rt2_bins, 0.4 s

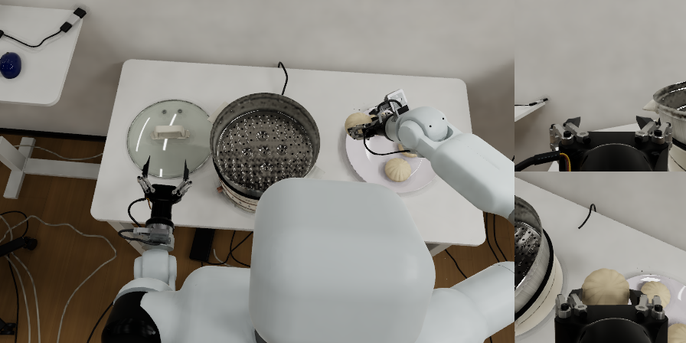R 583 -213 197, 47 29 -83, 51 -86 -1, 71. L 427 294 229, 100 5 -5, 4 -98 -19, 90. Camera -49 31 1309, 39 2 -92, 7 -100 0

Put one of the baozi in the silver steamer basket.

0 126 169 160 128 128 142 55 128 128 128 128 128 128 0
